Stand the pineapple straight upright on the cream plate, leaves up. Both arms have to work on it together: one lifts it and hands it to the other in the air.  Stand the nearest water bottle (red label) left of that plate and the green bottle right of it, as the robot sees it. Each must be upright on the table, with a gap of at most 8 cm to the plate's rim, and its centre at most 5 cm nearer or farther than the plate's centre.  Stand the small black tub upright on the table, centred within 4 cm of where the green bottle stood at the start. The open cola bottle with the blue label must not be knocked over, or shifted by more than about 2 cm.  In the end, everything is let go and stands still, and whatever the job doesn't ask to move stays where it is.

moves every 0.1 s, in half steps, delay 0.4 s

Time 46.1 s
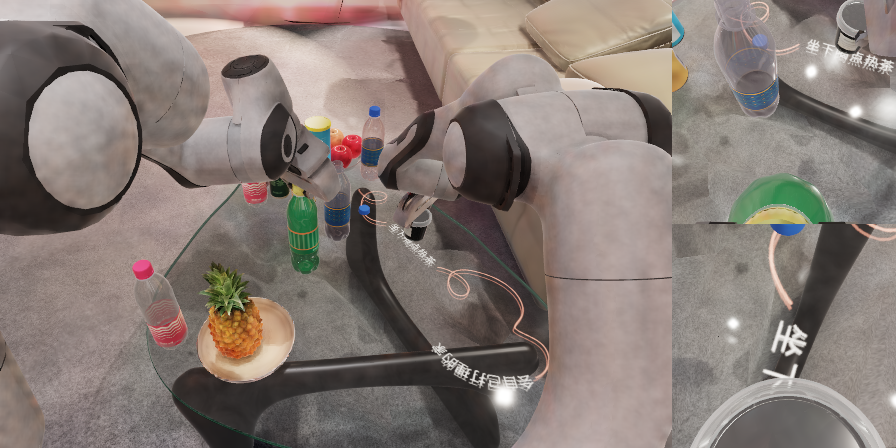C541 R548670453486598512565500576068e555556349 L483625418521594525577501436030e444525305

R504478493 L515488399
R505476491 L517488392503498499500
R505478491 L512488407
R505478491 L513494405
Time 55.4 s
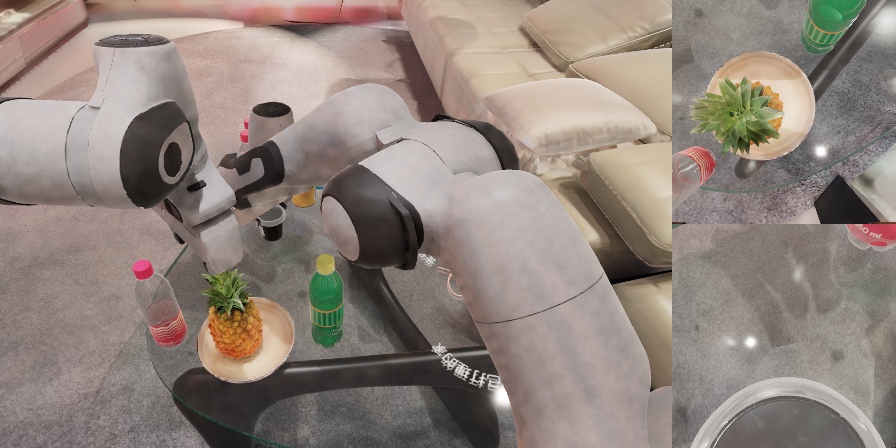C541 R461661446487598512570500572068e521568344 L450607359500600500569500428069e439523244

R497536528
R497530522
R497520516
R500514513
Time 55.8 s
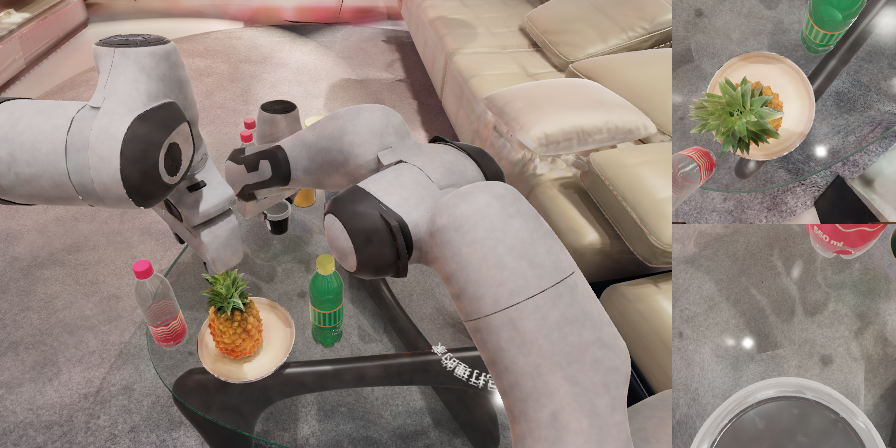C541 R462665453488599512571500570068e522576348 L450607359500600500569500428069e439523244

R501510511
R501506509
R502508507
R502510507
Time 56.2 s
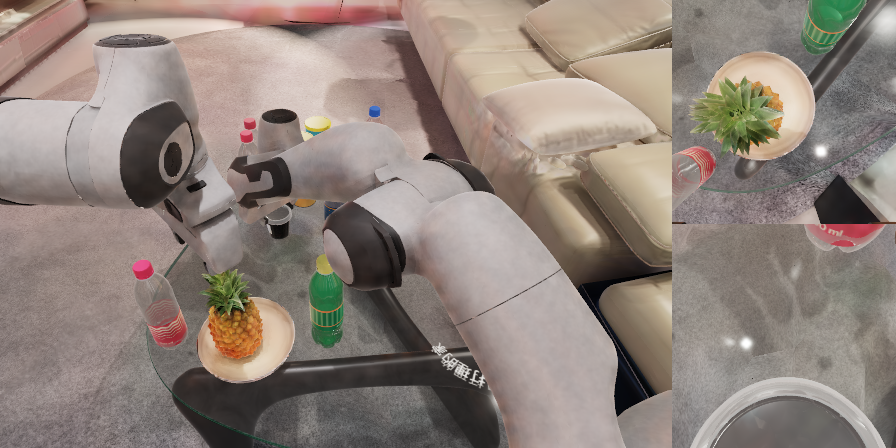C541 R462670456488599512571500570068e521583349 L450607359500600500569500428069e439523244

R503510505
R503506505
R503500505
R503500505
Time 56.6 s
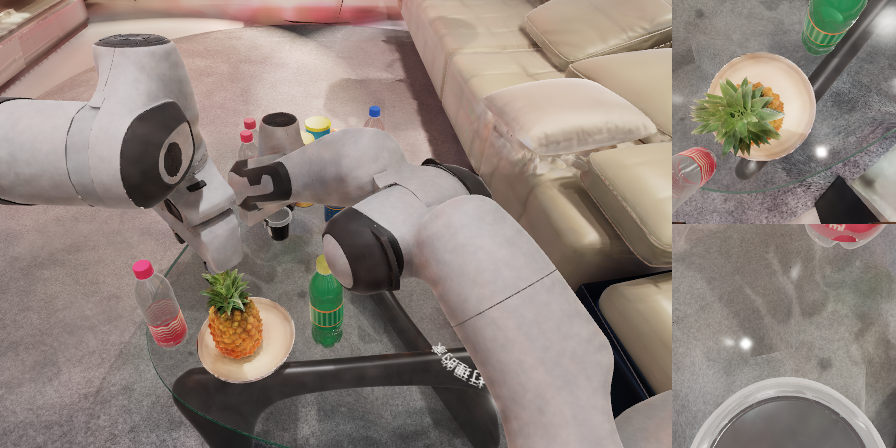C541 R462672456488599512571500570068e521585350 L450607360500600500569500428069e439523244

R503500505
R501500504
hold
hold
hold
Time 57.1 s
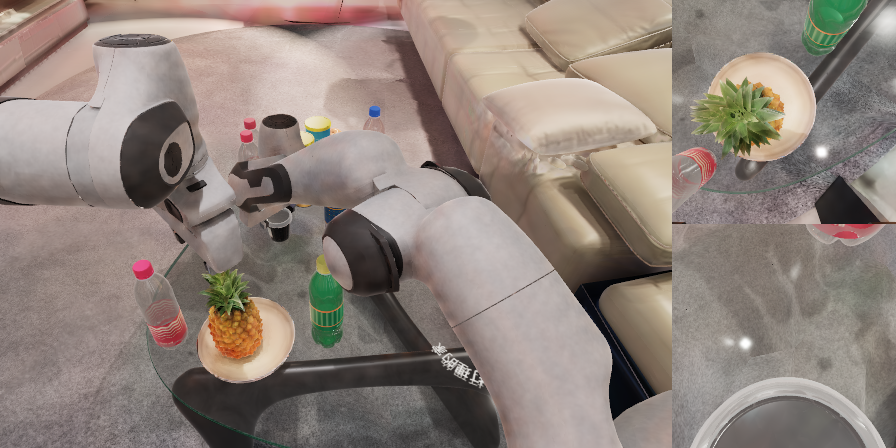C541 R462673456488599512571500570068e521586350 L450607360500600500569500428069e439523244

hold
hold
hold
R499500497500500500514
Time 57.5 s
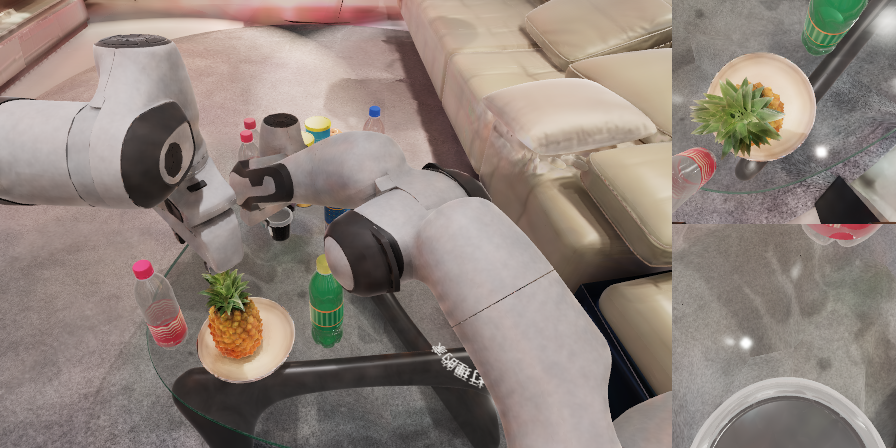C541 R462673457488599512571500571068e522587350 L450607360500600500569500428069e439523244

R501500498500502500511
R501500498500502500509
hold
hold
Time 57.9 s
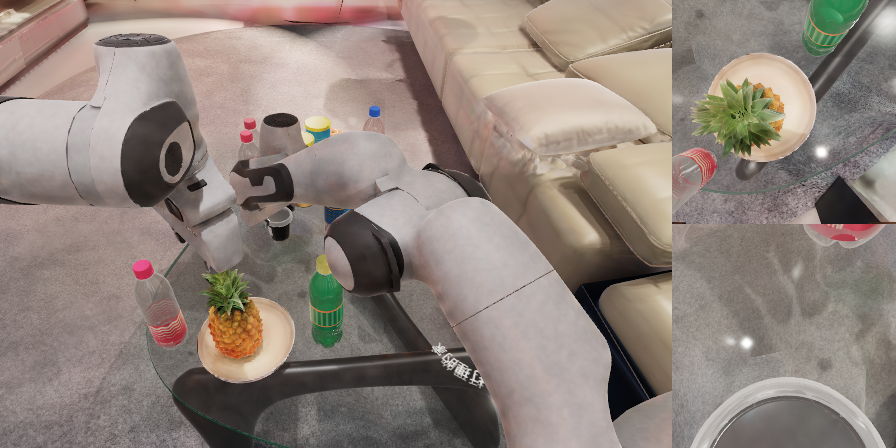C541 R462673457488599512570500571069e522587350 L450607360500600500569500428069e439523244

hold
R502466494
R506430489
R501398479
R497378465
R491372451
R488374441
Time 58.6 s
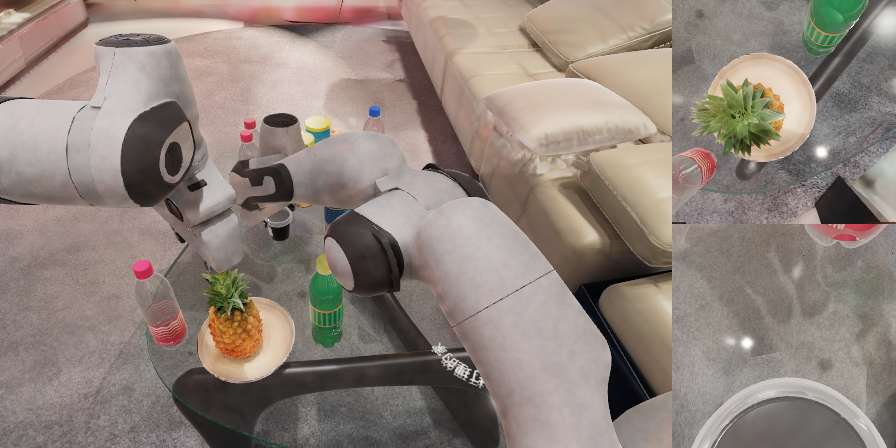C541 R462672457487598512570500571078e522585350 L450607360500600500569500428069e439523244

R495412446495502496500
R504450457495504496500
R511482468497504495500
R515500475497504495500
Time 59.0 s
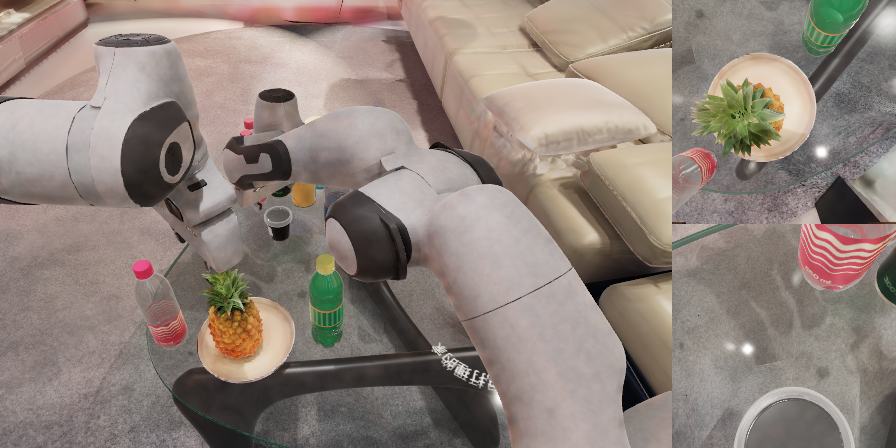C541 R460657457486598514570500571078e522577348 L450607360500600500569500428069e439523244

R513502481
R510498484
R506492487
R503492491
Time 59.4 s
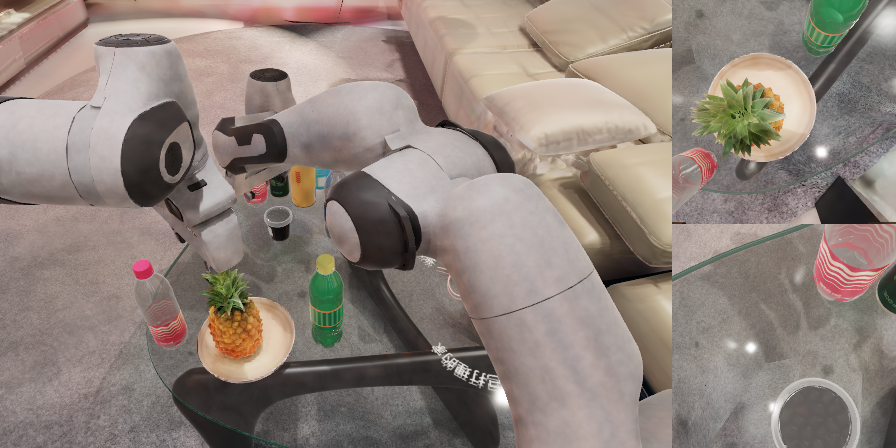C541 R458648453486598512570501572078e522569345 L450607360500600500569500428069e439523244

R502494494
hold
R501504503
R501506504
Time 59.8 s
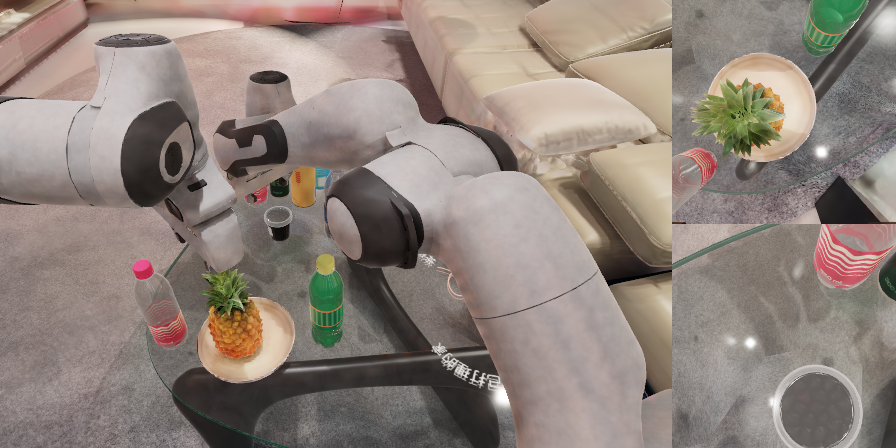C541 R459648451488599511571501571078e523567344 L450607360500600500569500428069e439523244

R501504504
R499502504
R497502503
R497502503
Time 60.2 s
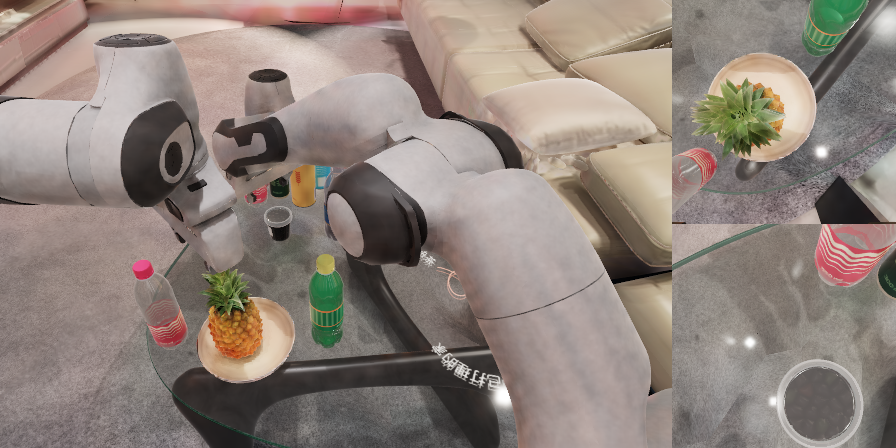C541 R460648450488599512571500571078e523566344 L450607360500600500569500428069e439523244

R497502503
R499502504
R499502504
R499502504
R497502503
R497502503
R497502503
R497502503
R497502503
R497502503
R497502503
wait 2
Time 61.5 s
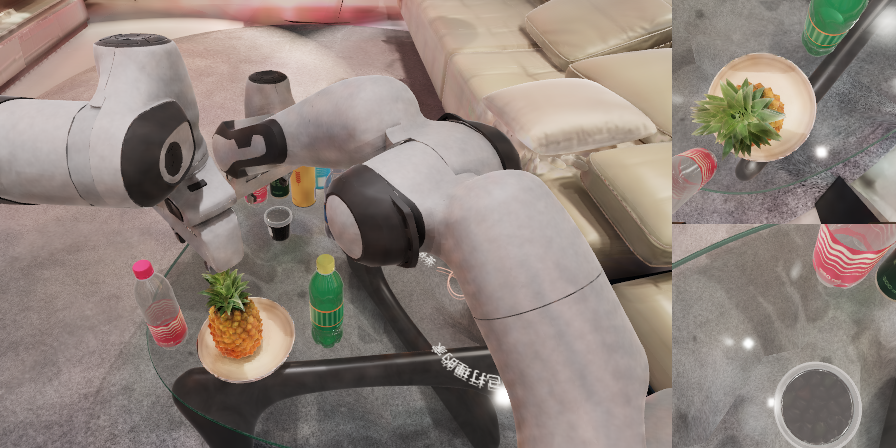C541 R459648450488599512571500571078e522566344 L450607360500600500569500428069e439523244

done
